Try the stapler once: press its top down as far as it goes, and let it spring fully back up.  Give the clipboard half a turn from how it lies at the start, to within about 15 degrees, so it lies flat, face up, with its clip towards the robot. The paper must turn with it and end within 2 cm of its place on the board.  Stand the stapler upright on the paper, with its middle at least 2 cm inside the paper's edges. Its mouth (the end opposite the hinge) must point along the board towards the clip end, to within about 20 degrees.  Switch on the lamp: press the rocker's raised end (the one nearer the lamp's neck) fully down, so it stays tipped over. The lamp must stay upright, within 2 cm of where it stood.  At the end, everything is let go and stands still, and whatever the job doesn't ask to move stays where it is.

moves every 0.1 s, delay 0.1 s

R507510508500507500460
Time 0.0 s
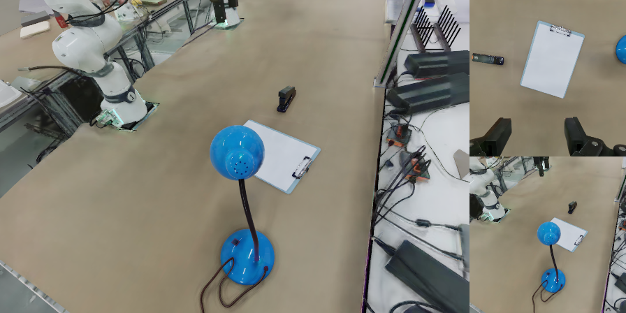C550 R492555399502600501467502406064e381498447

R514520516500514500460
R521529524500519500460
R524534529500522500460
R520529524500519500460
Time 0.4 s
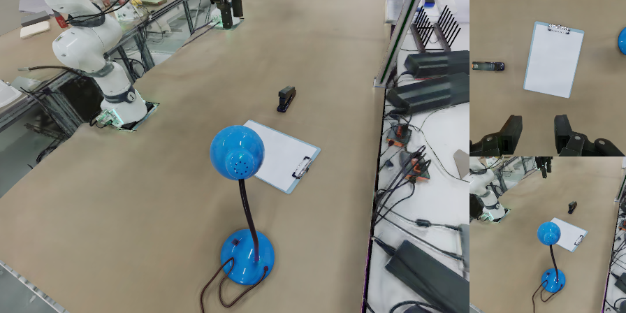C550 R495560403502600501455502411034e382498447

R520528522500519500471
R520528521499520500483
R517523518499518500495
R519526521499519500500
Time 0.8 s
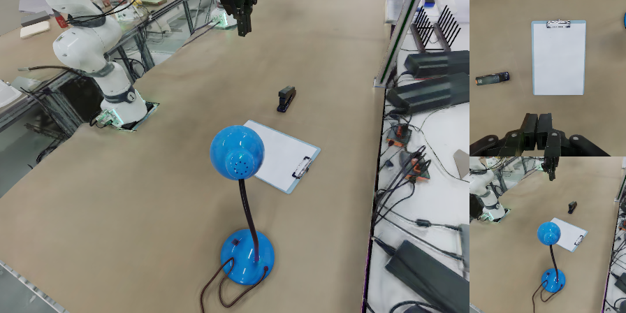C550 R501570411502600502438502422000e385499447

R520527522499521500500
R518524518499518500500
R519526520498519500499
R520528520498520501499
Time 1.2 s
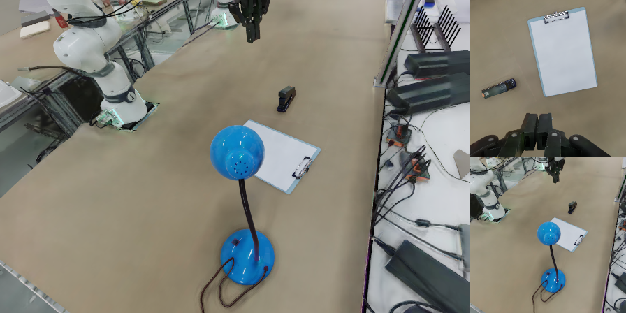C550 R506578418502600502424503435000e389500447

R518524517498518501499
R519526518498519501499
R521528519498520500499
R519523515497518500499
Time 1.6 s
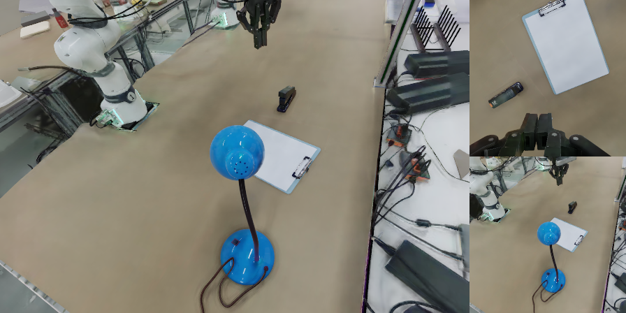C550 R512586425501600503412502452000e394502447

R520526517497518500499
R521527519497520500499
R519523516497518500499
R521525518498519500499
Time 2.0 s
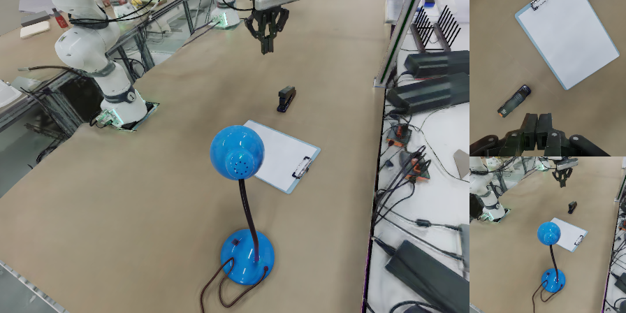C550 R517594431501600502405502470000e399504447

R523526519498520500499
R522522516498517500499
R524524517498518501499
R527525519497520500499
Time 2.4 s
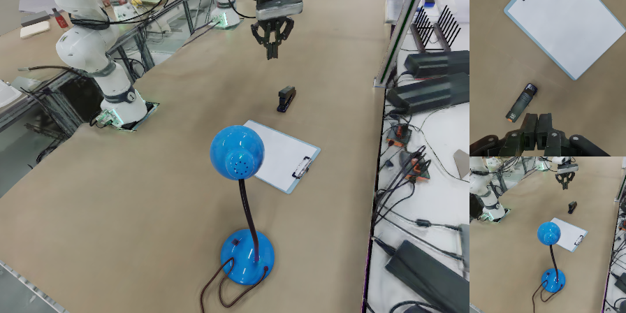C550 R521603438501600502401501489000e404507448

R526521515497518500499
R527524517497519500500
R528526518498520500499
R526522514498518500499
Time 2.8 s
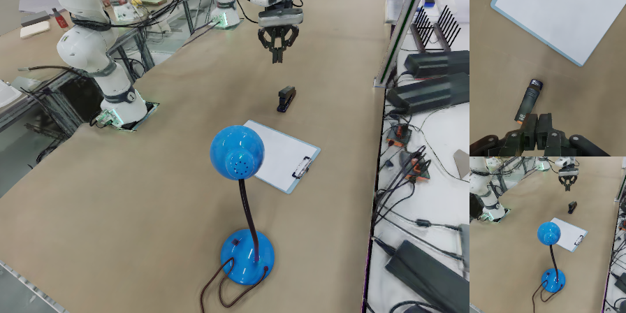C550 R527611445500600502400500509000e410510449

R526523515497518500499
R526522514497517500499
R525520513497516500499
R521514509497512499499
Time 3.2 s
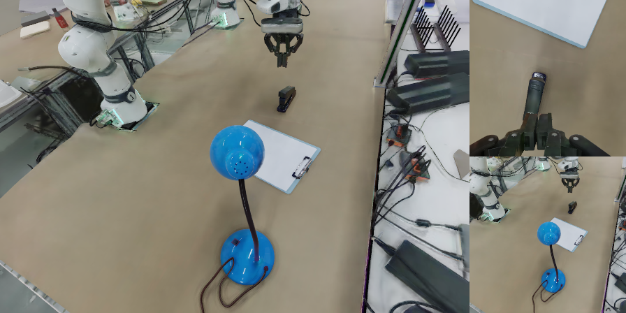C550 R532619451499600502404499527000e416515450

R519512506497511499499
R517509504497510499499
R515507503497509499499
R514506503498507499499
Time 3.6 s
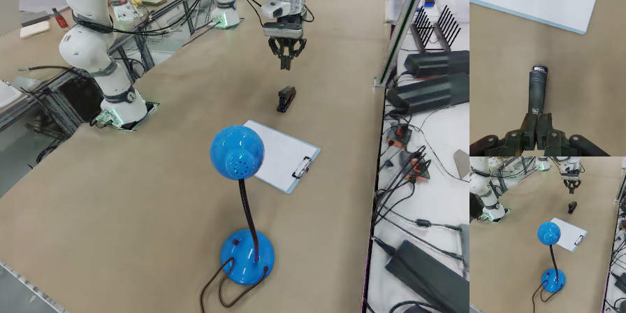C550 R535624455499600502407499537000e421519452

R514505503498506499499
R513504502498506500499
R513504503498506500499
R512505503498505500499
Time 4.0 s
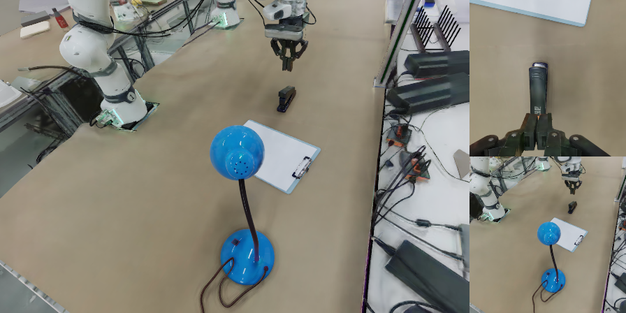C550 R537626456500600502410499543000e423521453

R510503502498504500499
R508501501498503500499
R507499499
R506497498
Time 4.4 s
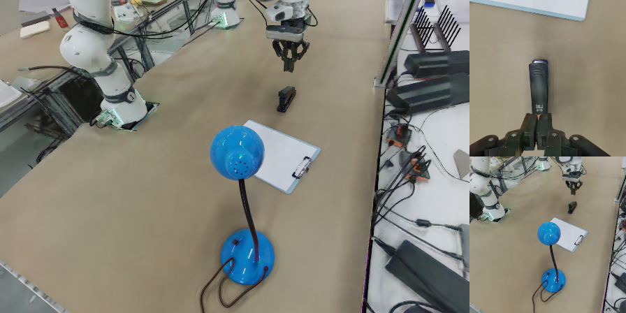C550 R539628458499600502411499546000e424522453

R505497498
R505497498
R504498499
R502499499
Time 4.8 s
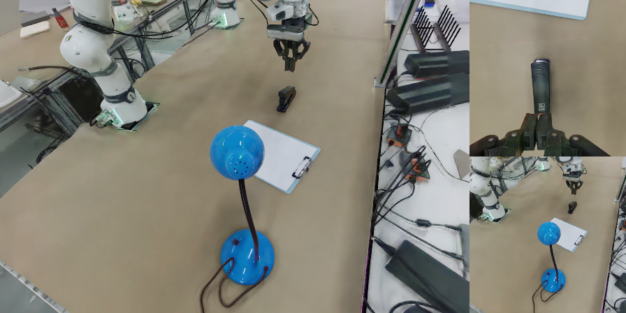C550 R540627457500600501412500547000e424523453

hold
hold
hold
hold
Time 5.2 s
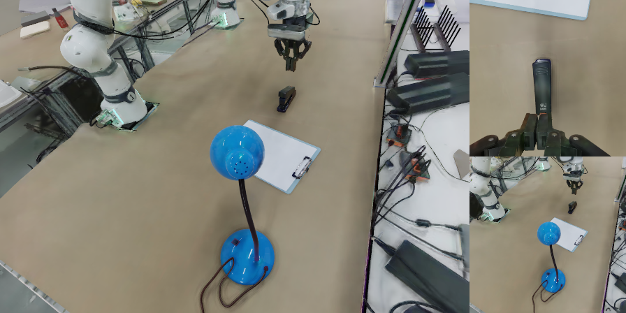C550 R540627457500600500412500547000e425523454

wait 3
R495511493
R491521487500499500499
R486533480
R484539476500497499500
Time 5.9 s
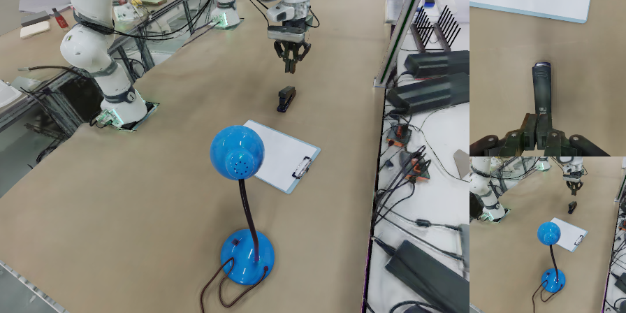C550 R539629455499600499412499548000e425524453

R484537478501496498499
R485533481501496498499
R487526485501497498499
R490518490501497498499
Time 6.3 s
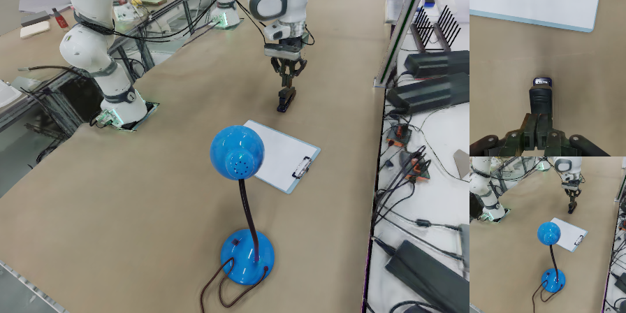C550 R536640449498600499412499547000e426524452

R492515492501497498499
R493515493502497499499
R492516493502497499499
R492518492502497499499
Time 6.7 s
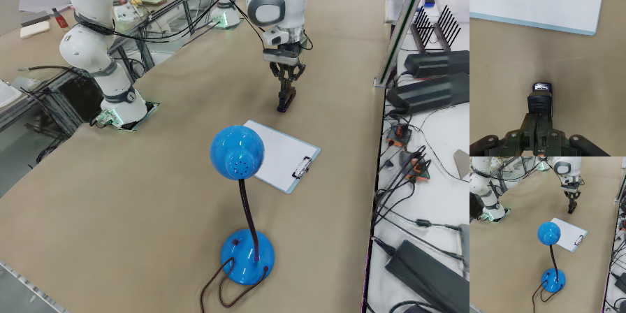C550 R535643447499600499412500547000e426524451

R492520492502497499499
R492519492
R493519493
R493518494
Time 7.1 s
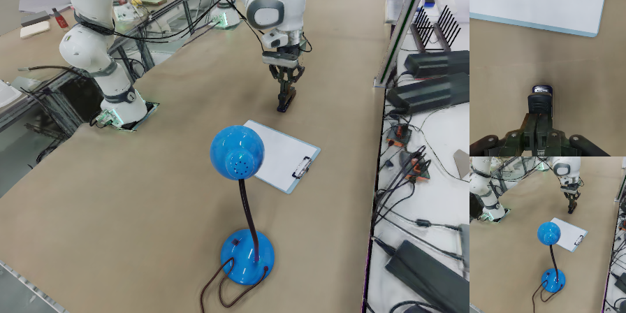C550 R534644447499600499411500547000e426525451

R494518494
R494518495
R494518495
R494518495
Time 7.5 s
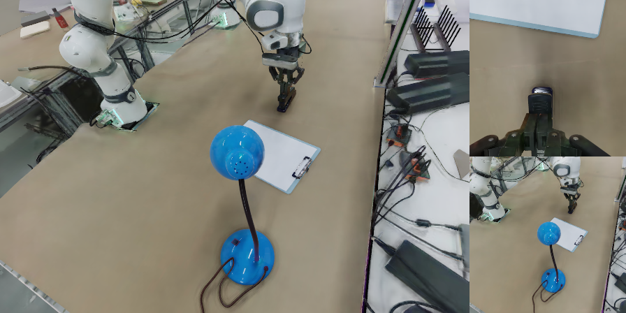C550 R534645446499600499411500546000e426525451

R494518496
R494518496
R495517496
R495517496
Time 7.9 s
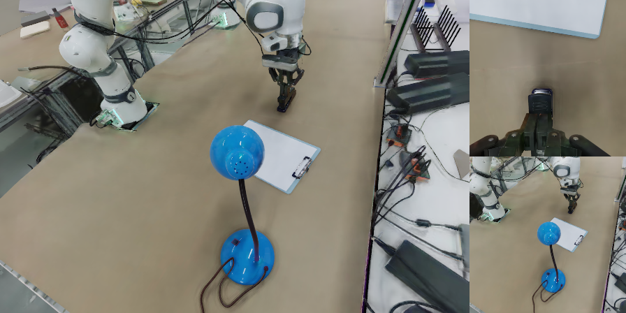C550 R534646446499600499411500547000e427525450

R495516497
R495515497
R495515497
R495514497
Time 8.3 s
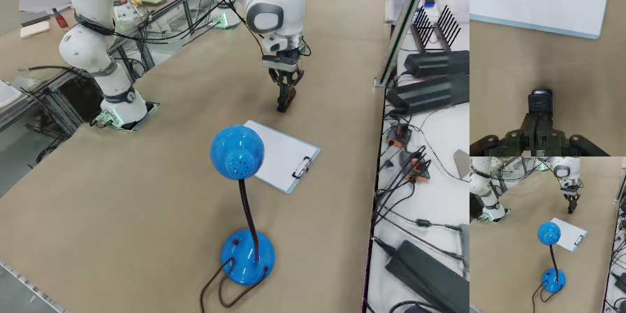C550 R534647445499600499411500546000e427525450

R496513498
R497509499
R497504501
R497504501
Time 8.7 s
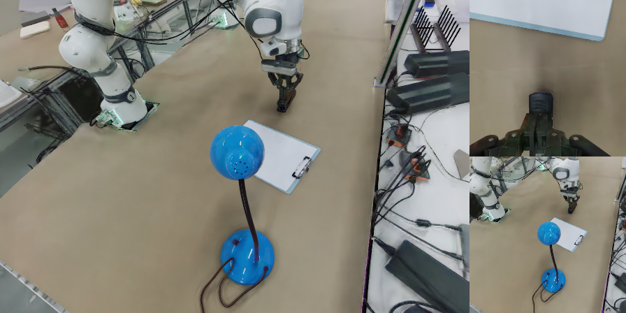C550 R533650445500600499411500545000e427526450

R497504501
R497504501
R497504501
R497504501
R497504501
R497504501
R497504501
R497504501
R499492503
R500481506
R502466509
R504451512
R503442495501501500499
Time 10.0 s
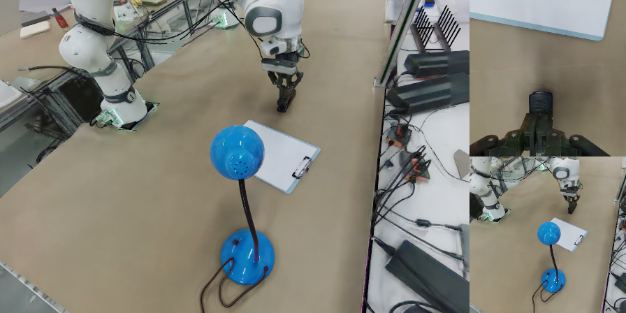C550 R534647445500600499410500545000e426525450

R501439476
R497453459501504501499
R495467450502504502500
R496477453503504502499
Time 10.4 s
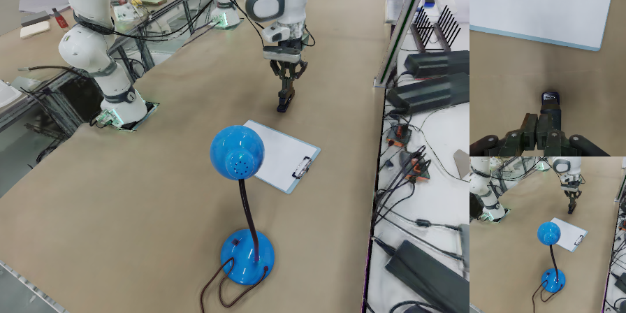C550 R535636438500600498411501546000e424522448

R498483458503504501499
R501486463504504501499
R503488465504504501499
R505488479504503501499
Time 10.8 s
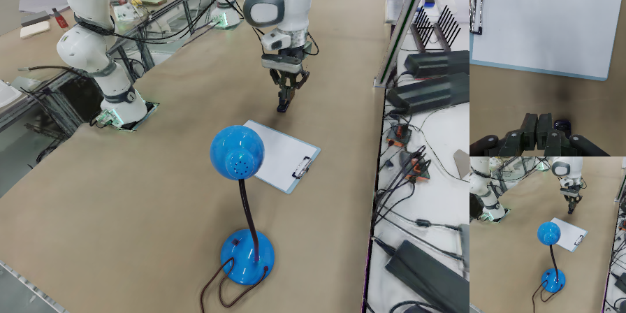C550 R533635421499600498413500549000e423522443

R507489478504503500499
R507490475504503500499
R507490468504503500499
R506489477504502500499
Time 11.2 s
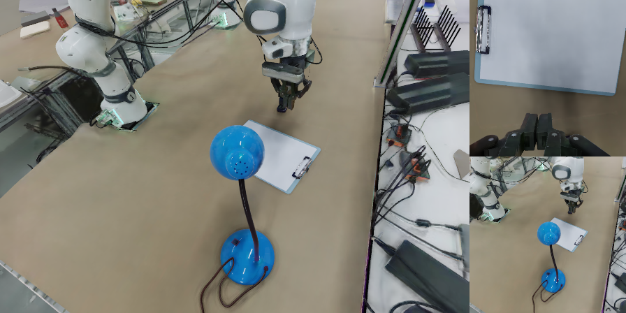C550 R532636410498600498414499551000e424525440

R507490475504503500499
R507491473504503501500
R508493468504503501499
R509491477504502500499
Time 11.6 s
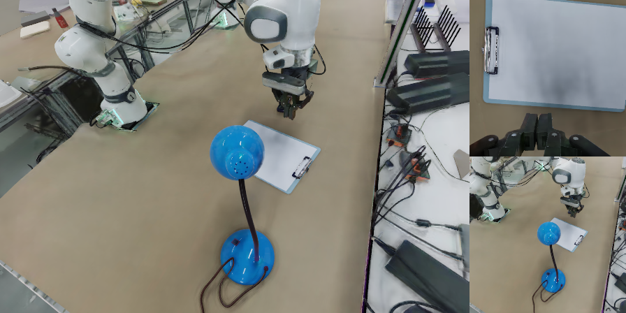C550 R532637399497600498415498553000e426528436

R510494475504503500499
R509497474504503500499
R509498469504503500499
R509495478504502499499
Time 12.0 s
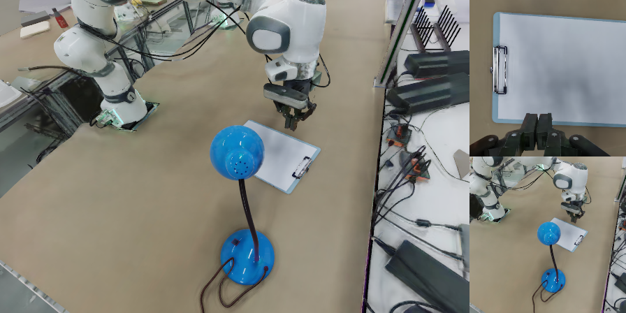C550 R531640388496600499417497556000e428533431

R510498477504502499499
R510500475503502499499
R510502470503502499499
R511498479503502499499
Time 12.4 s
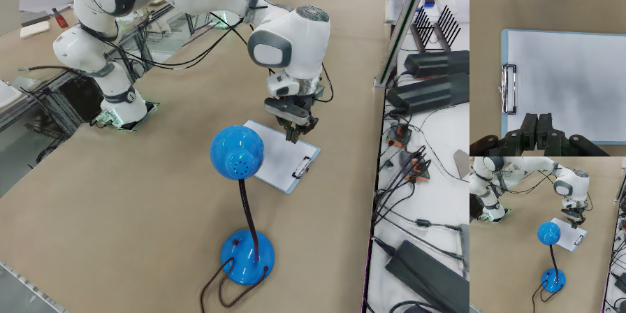C550 R531644378495600499418496557000e430539427

R511501478504502499499
R511501478504502499499
R511501478503501499499
R512501479503501499499
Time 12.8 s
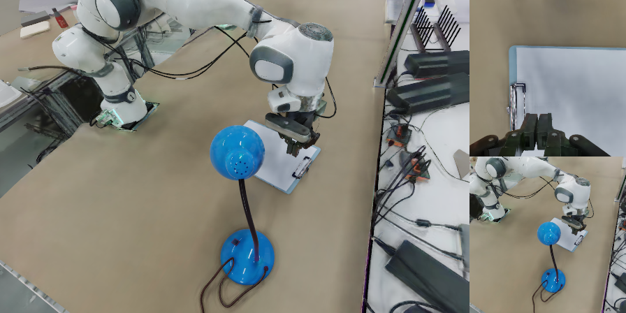C550 R531649368495600500419496559000e432546422

R512499483503501498499
R513496488503501498499
R512493492503501498499
R512490495503501498499
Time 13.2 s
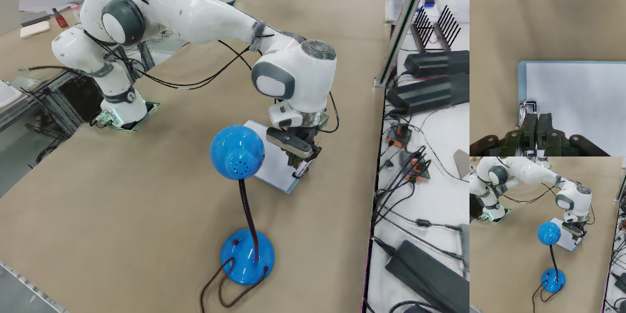C550 R531654361494600500420495559000e433554418

R512489498503501498499
R511488499503500498499
R510488499503500499499
R510488499503500499499
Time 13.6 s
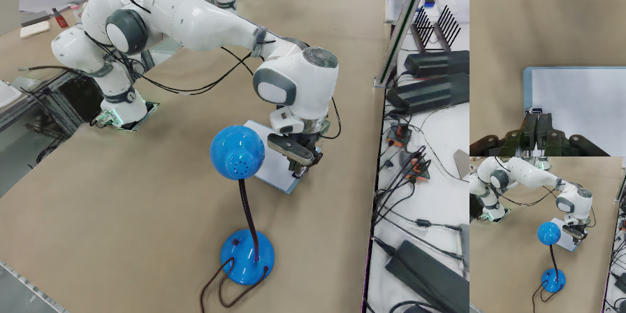C550 R531656358494600501420495560000e434559417

R510487500503500498499
R511487502502500498499
R510486505502500498500
R509484507503500498499
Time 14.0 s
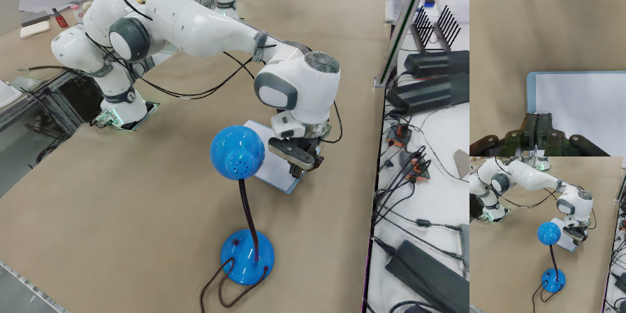C550 R531657356494600501420495560000e434563415

R509483508503500498499
R509482508503500498499
R507484506
R504490504
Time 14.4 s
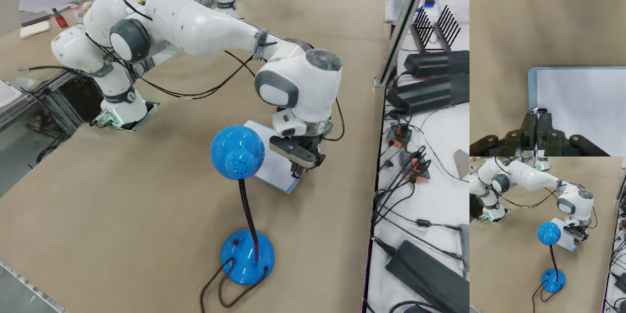C550 R533654357495600503420495560000e434563415

R502496502
hold
R499502501
R500502501
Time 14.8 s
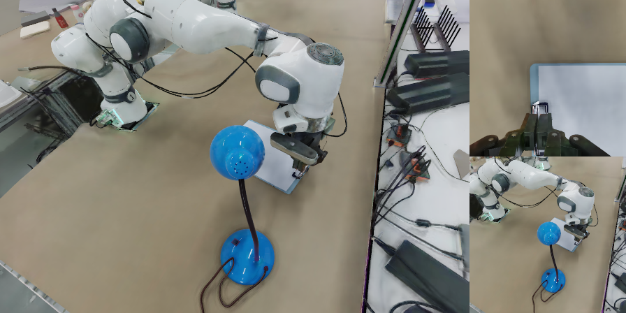C550 R534652357496600504420495560000e434563415

hold
hold
hold
hold
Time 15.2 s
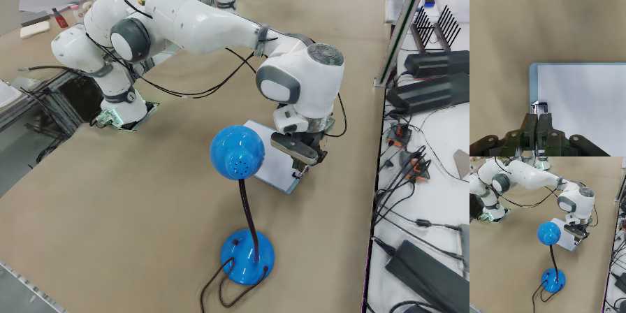C550 R534653358496600503420495560000e435564416

hold
R499505499500501500540
R498511499500501500540
R497516499500501500540
R497519499500501500536
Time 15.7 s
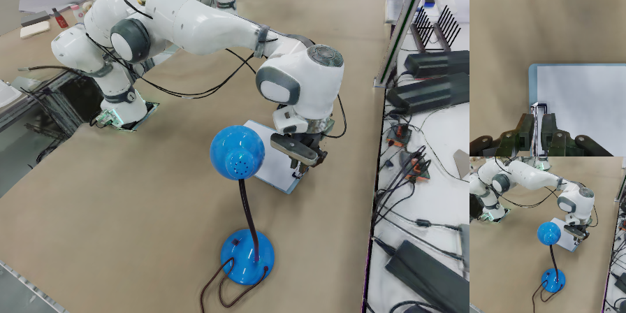C550 R533654358495600503420494560014e435564416

R498519499500501499527
R498517499500501499517
R498512500500501499508
R498510500
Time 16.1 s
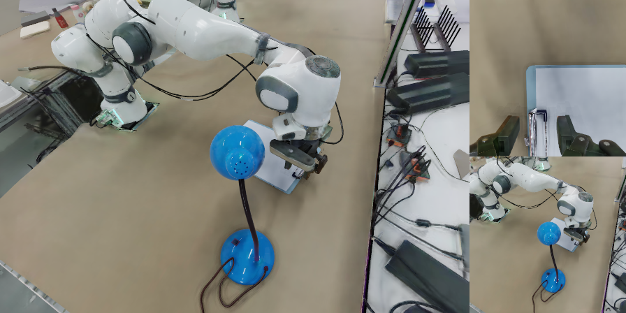C550 R533659357495600503420494560046e435566415

R499509500
R499507500
R500508500
R500510500
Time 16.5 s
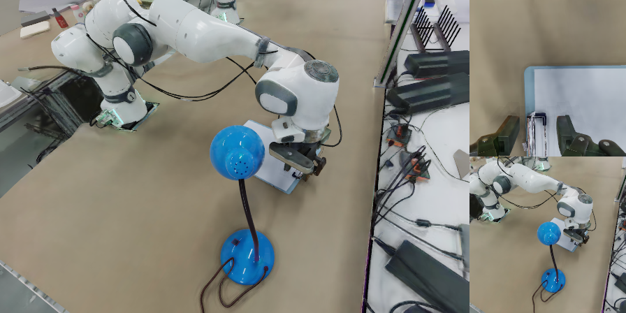C550 R532661357495600503420494560046e435566415

R500509500
R500506499
R500504499
hold
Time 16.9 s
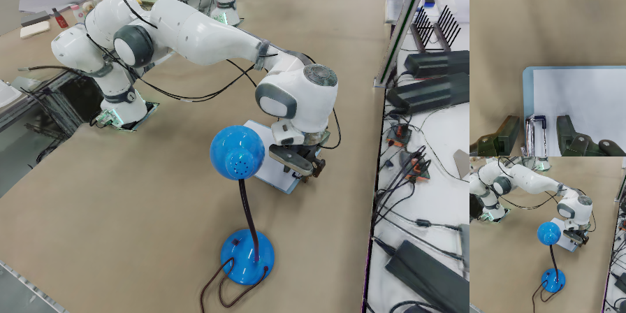C550 R532663357495600503420494560046e435567415

hold
hold
hold
R499501501500500500469
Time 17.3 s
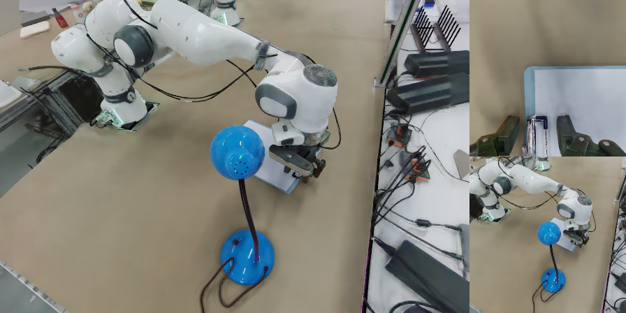C550 R533664357496600503420495560046e435567415

R499500501500500500469
R498499501500500500469
R496501503501500501482
R496503503501500501490
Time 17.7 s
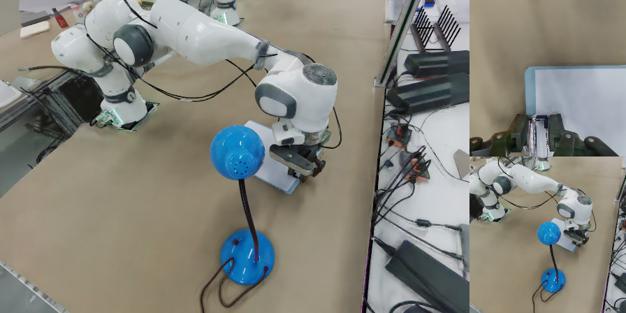C550 R533663357497600502420496560025e435567415

R496503503501500501490
R496503503501500501490
R496503503
R496503503
R496503503
R496503503
R496499503
R496496503
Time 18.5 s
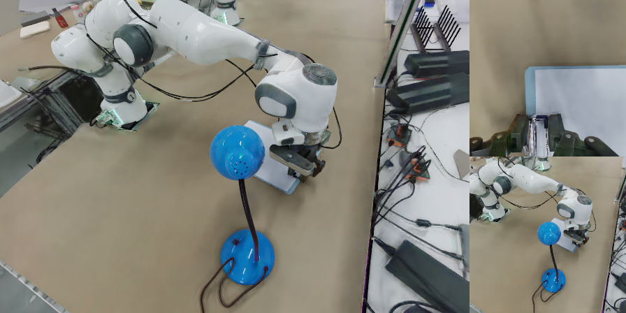C550 R533663357497600502420496560025e435567415

R496492503
R496488503
R497485502
R498482502
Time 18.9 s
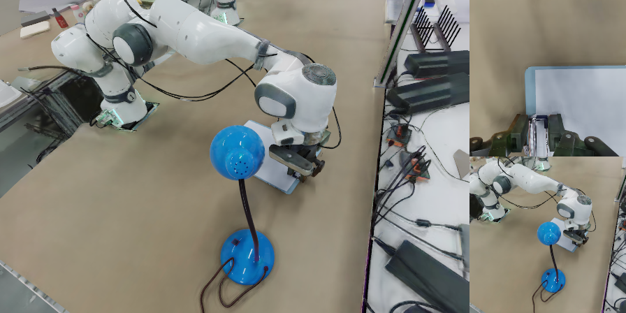C550 R533663357496600503421495561025e435566415

R498482502
R499482502
R499483501
R500483501
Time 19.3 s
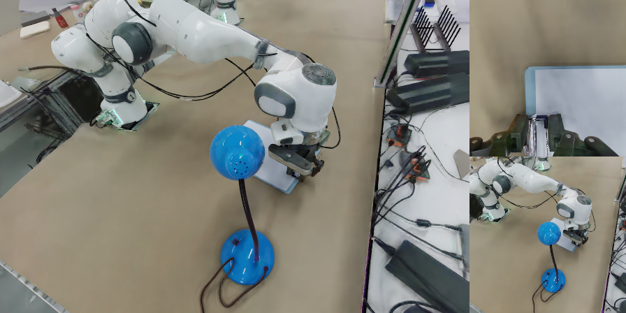C550 R532663357496600503421495561025e435565415

R500483501
R501483501
R501485501
R501489501
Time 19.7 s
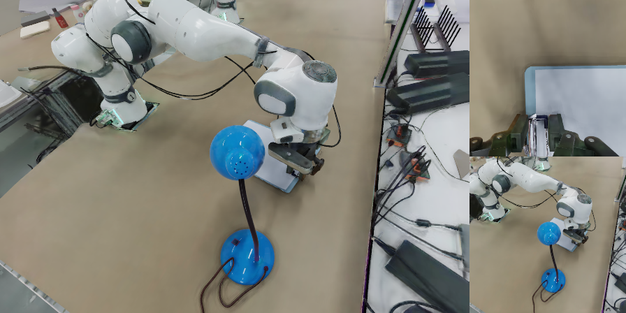C550 R532660357496600503421495561025e435564416

R501495500
hold
R500503500
R501503500
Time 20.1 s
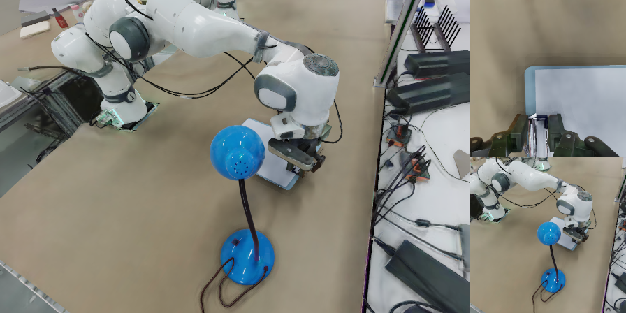C550 R532658357495600504421494561025e434563416

R501503499
R501503499
R501502499
R501502499
R501502498
R501502498
R501502498
R501502498
R501501498
R502501498
R505500505499493500490
R509500511499486499490
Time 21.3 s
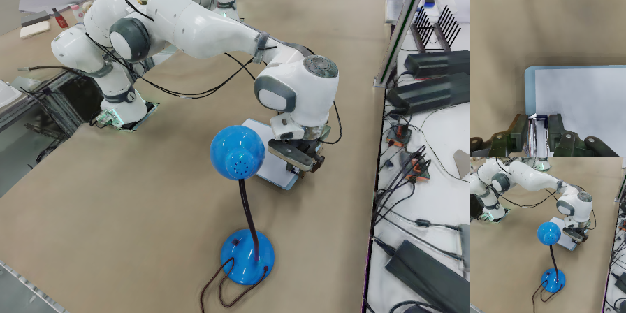C550 R532658358495600504420494560025e434563416

R513500518499479500490
R515500522498475500490
R515500524497473501490
R514499524497472501490
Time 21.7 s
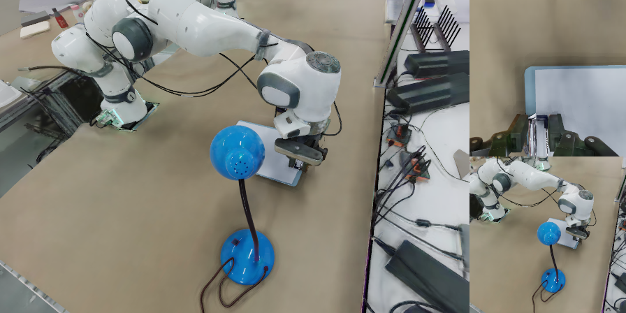C550 R535659364496600505410494543025e435563417

R513499523497472500490
R512499521497472500490
R510499521497472500490
R507500523497472501490
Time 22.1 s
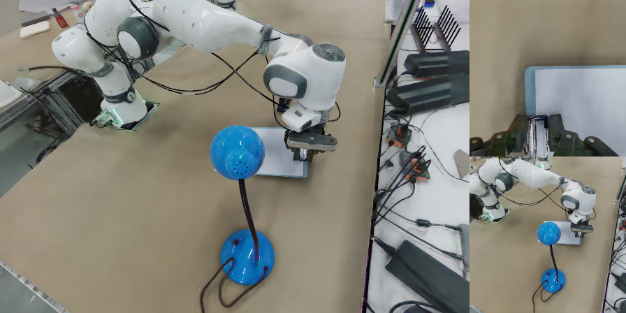C550 R540659372496600503401495515025e437563420

R504499526497472501490
R501498528497471501490
R497496531497471501490
R493493532497471502490
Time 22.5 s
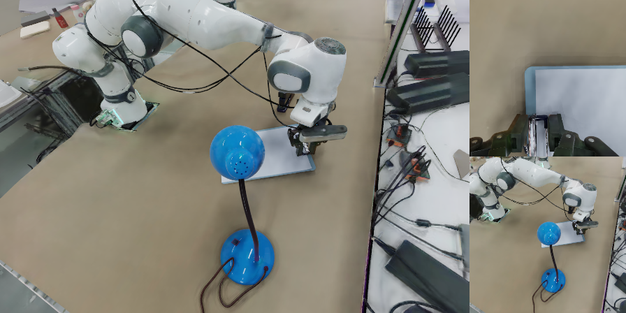C550 R544660379496600502401497487025e438562423

R489491533497471502490
R486491534497471502490
R482491533497471501490
R479492533497471501490
